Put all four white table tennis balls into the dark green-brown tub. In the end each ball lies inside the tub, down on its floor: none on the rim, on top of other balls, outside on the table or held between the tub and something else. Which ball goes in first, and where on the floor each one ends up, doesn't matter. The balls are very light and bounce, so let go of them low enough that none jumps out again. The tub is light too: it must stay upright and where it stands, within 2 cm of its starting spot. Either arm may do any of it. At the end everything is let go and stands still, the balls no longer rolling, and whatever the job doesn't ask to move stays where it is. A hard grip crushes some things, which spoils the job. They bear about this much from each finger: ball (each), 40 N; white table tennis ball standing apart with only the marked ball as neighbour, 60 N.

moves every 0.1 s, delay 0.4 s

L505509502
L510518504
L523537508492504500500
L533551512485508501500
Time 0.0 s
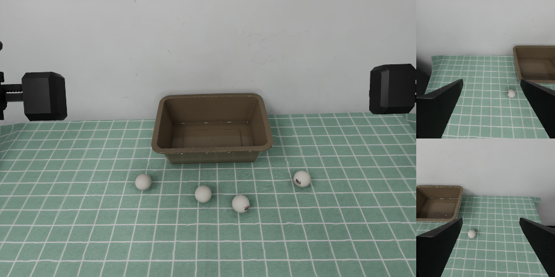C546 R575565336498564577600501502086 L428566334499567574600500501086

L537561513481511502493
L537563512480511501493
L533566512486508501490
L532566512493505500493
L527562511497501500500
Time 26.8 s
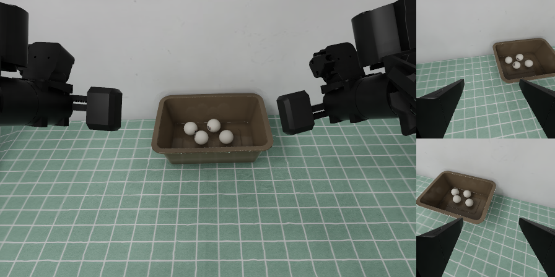C546 R544580347478566572595500530084 L446575341514567573599498484083

hold
hold
hold
hold
hold
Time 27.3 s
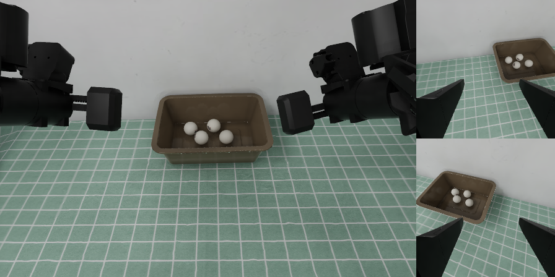C546 R544580347478566572595500530084 L446575341514567573599498484083

done
